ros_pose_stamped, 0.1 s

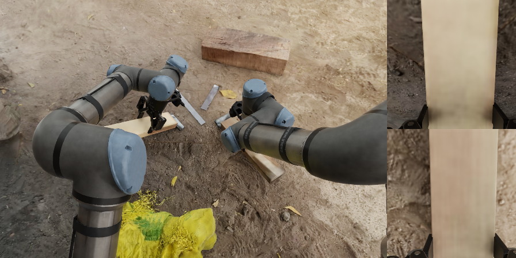R 542 -231 64, -19 -8 -98, 45 -89 -1, 67. L 630 193 113, -29 50 -81, -81 -59 -7, 74. Camera 70 -4 1056, 49 0 -87, -4 -100 -2
right_pose: {position: {x: 0.5423, y: -0.2311, z: 0.0641}, orientation: {x: 0.967, y: 0.232, z: -0.100, w: 0.020}}
right_gripper: {position: 0.0674}
left_pose: {position: {x: 0.6297, y: 0.1930, z: 0.1135}, orientation: {x: -0.853, y: 0.423, z: 0.256, w: 0.168}}
left_gripper: {position: 0.0741}

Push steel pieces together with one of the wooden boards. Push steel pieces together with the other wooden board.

right_pose: {position: {x: 0.5573, y: -0.2274, z: 0.0621}, orientation: {x: 0.965, y: 0.239, z: -0.105, w: 0.020}}
right_gripper: {position: 0.0268}
left_pose: {position: {x: 0.6410, y: 0.1754, z: 0.1145}, orientation: {x: -0.846, y: 0.425, z: 0.269, w: 0.177}}
left_gripper: {position: 0.0334}
